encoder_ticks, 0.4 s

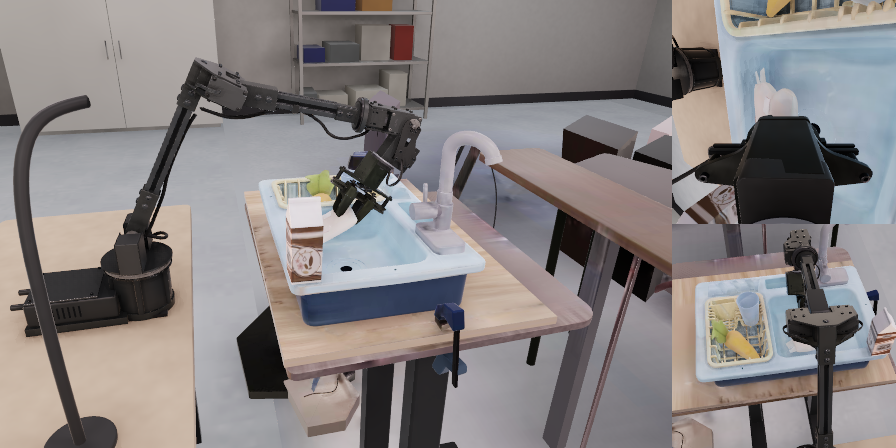R joints -4 27 -15 -2 113 -93, 312 -33 77, -58 0 -82, 82 -2 -58, 14. Camera 108 -716 384, 24 88 -42, 97 -26 1
2001,2350,1876,2022,3334,986,14

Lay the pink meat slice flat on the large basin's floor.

2000,2375,1928,2024,3270,996,10
